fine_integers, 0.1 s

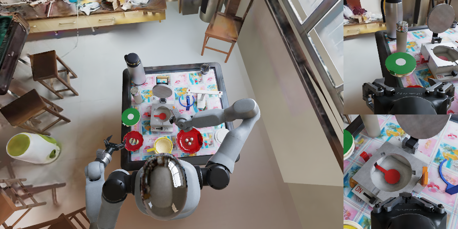R 434 -56 148, 43 21 -88, 45 -89 0, 0. L 300 324 215, 77 -25 -58, -30 -95 2, 102. Camera 19 -27 1361, 34 -2 -94, -8 -100 0
43439,-5608,14783,-28613,-6824,-7260,0,30031,32424,21538,26393,-3921,13481,10180

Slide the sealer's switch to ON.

37976,-2066,11131,-27677,-8733,-7203,0,30032,32424,21538,26393,-3921,13481,10180
